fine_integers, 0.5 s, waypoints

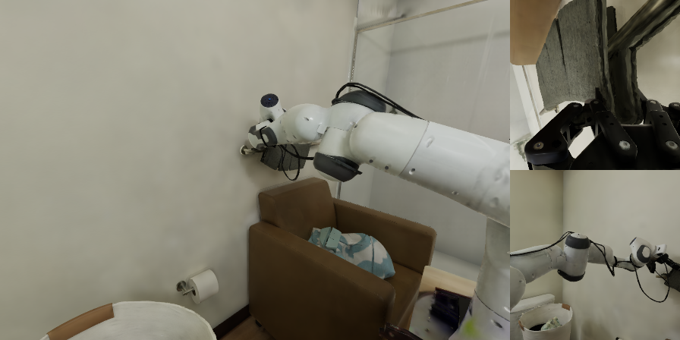R 852 -416 344, 51 -70 -50, 86 38 35, 41. Camera 131 530 458, 64 -73 -24, -75 -66 1
85226,-41624,34431,13193,16470,-3152,4141

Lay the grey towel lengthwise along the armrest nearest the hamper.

85393,-41516,34457,13261,16456,-2995,7
